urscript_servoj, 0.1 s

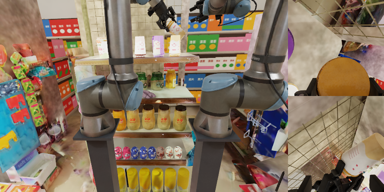R joints -101 -88 -103 -39 157 79, 528 -242 241, 44 84 -32, -64 4 -77, 87. L joints -101 -92 -88 -63 59 -53, 540 -128 180, 32 -58 -75, 44 -61 66, 76. Camera -565 2 112, 93 6 -36, 5 -100 -3
servoj([-1.7638, -1.5383, -1.7902, -0.6811, 2.7351, 1.3739]) # right
rq_move(1) # right
servoj([-1.7612, -1.6003, -1.5345, -1.0918, 1.0292, -0.9189]) # left
rq_move(35) # left

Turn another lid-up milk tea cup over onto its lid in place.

rq_move(0) # right
servoj([-1.7015, -1.5723, -1.5913, -1.0345, 0.8739, -1.0374]) # left
rq_move(152) # left
